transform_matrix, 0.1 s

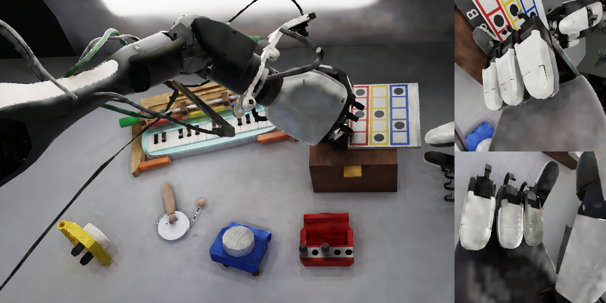R 487 -259 76, 67 74 0, 0 0 100, 24, tips 39 99 68, 42 49 74, 22 76 5, 36 77 -8, 48 76 -26. L 553 -102 93, 33 7 -94, -39 -90 -21, 33, tips 37 -96 65, 37 -36 68, 23 -70 6, 37 -68 -8, 51 -65 -21. Camera 6 -211 719, 56 29 -77, 20 -96 -22
right matrix: -0.740 0.000 0.672 0.487 0.672 -0.004 0.740 -0.259 0.003 1.000 0.003 0.076; gripper: 0.024; thumb: 0.039 0.099 0.068; index: 0.042 0.049 0.074; middle: 0.022 0.076 0.005; ring: 0.036 0.077 -0.008; little: 0.048 0.076 -0.026
left matrix: 0.861 -0.386 0.332 0.553 -0.431 -0.899 0.073 -0.102 0.271 -0.206 -0.940 0.093; gripper: 0.033; thumb: 0.037 -0.096 0.065; index: 0.037 -0.036 0.068; middle: 0.023 -0.070 0.006; ring: 0.037 -0.068 -0.008; little: 0.051 -0.065 -0.021

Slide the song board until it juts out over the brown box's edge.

right matrix: -0.740 0.000 0.673 0.487 0.673 -0.003 0.740 -0.259 0.003 1.000 0.002 0.076; gripper: 0.031; thumb: 0.039 0.098 0.068; index: 0.042 0.050 0.074
left matrix: 0.856 -0.408 0.317 0.547 -0.449 -0.891 0.066 -0.106 0.256 -0.199 -0.946 0.090; gripper: 0.040; index: 0.037 -0.037 0.068
